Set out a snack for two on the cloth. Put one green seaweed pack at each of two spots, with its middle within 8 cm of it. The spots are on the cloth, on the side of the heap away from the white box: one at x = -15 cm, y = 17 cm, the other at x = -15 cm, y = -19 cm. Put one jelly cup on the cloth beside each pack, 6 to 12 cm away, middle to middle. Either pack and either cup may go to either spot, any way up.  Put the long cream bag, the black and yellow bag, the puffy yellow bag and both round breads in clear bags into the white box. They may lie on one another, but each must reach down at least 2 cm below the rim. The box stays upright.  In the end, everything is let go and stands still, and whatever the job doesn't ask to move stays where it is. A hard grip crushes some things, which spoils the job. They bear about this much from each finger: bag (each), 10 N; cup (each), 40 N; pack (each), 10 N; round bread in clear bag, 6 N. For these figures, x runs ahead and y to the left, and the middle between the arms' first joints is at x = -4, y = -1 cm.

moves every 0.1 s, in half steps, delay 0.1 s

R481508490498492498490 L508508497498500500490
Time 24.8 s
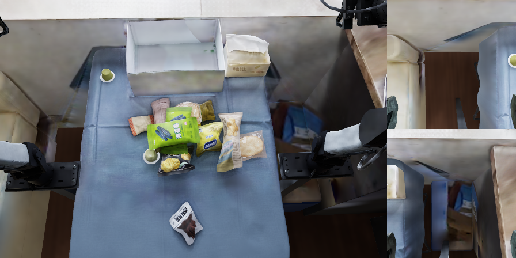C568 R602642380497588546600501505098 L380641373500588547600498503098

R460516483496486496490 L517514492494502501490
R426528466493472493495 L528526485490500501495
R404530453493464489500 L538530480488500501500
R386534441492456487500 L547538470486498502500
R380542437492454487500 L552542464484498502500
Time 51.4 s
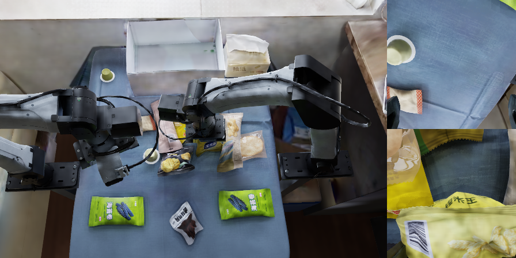C568 R514707328513599499599487500062 L453685313498600501405499469094

R496498500 L512474537500554498500
L508480519500534496500
R494490501 L507484507498516496500
R490482501 L505486507498506496500
R478474505501500506500 L505486507
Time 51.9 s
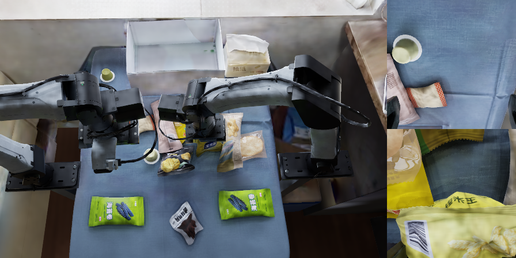C568 R513707328513599499599487500062 L453683317498600502400498492094

R470472505503500510500 L505486506
R476458503500500504500 L504488502
R486444500500500496500 L504492500
R486444498 L502496498
R486456498
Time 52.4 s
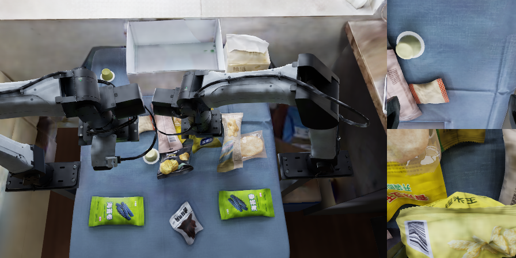C568 R510699329512599499599488500062 L454682318499600502400499493094

R492474497
R496486496
R496494496
R498494496
R498494496
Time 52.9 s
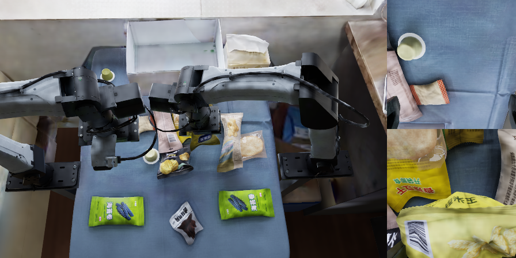C568 R509696329512599499599488500062 L454682318499600501400499492094

R498494496
R496496496
R498498496
hold
hold
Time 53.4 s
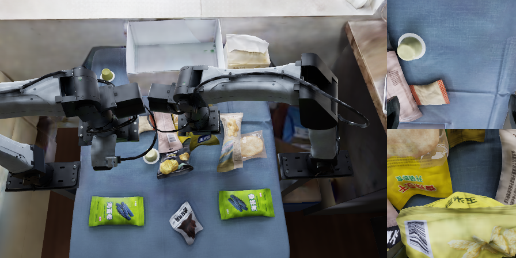C568 R509695328512599499599488501062 L454682318499600501400499492094

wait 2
R500476502
R499452506
R491418529503498508500
R486398554504498514500
R485400598508494521500 L517500510
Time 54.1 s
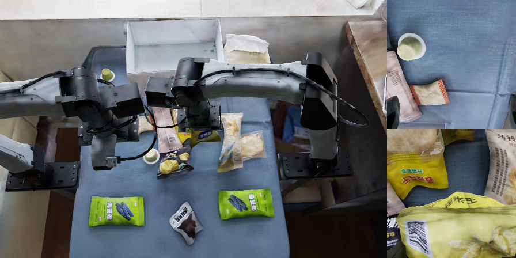C568 R509686329512599499599488501062 L454682318499600501400499492094

R484412637513492529500 L535502520500500496500
R487440663519490526500 L567506539502502496500
R491458670525486521500 L586512548500504496500
R492476674528484517500 L614516561501504492500
R490484678530484515500 L622516566501506492500
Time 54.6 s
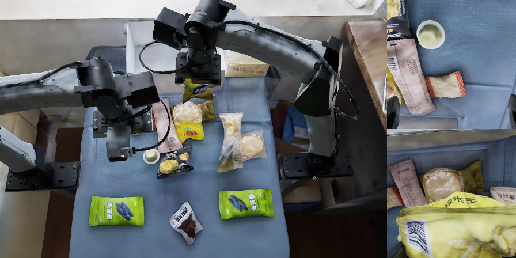C568 R504669359491599509600509500062 L467682326502600502400502490094

R492504676527482507500 L629518568501506490500
R496524674524484499500 L627522568501506488500
R507576630511484487500 L616528561499506488500
R514618589499486478500 L605532554499506490500
R521632542489488473500 L585540542499506494500
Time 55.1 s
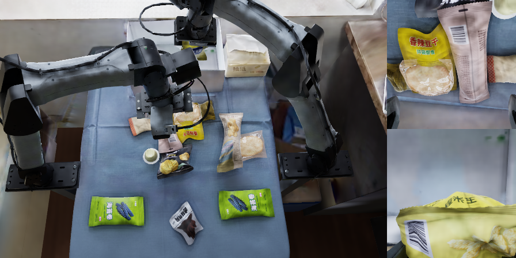C568 R502676387488598518599511506062 L489685339509600503401509491094

R528638513482492470500 L568550532500506496500
R530624503480496470500 L540554517
R529608503479498472500 L521556508
R527582505483500476500 L508542501
R519558510488500483500 L498536496496502504500
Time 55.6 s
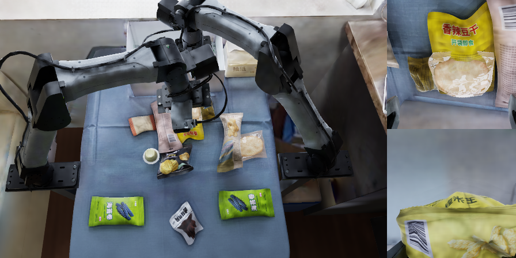C568 R505703387508600502599492509062 L501691345514599504401515493094

R514524517495500493500 L496532496497502506500
R510504519 L496530496496502504500
R510498519 L496530496496502504500
R510500517 L496528496497502506500
R512504515 L498522496496502504500
